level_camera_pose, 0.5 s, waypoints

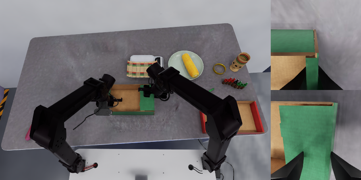R 37 799 318, -28 96 4, 96 28 0, 40. L -196 844 292, -3 100 2, -100 -3 2, 8. Camera 878, -5 91 41, 100 5 0
R509700329472596504596528500040 L451711323497600502400497502008

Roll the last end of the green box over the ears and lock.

R511707328499600501600501498027 L452711323498600501400498502000
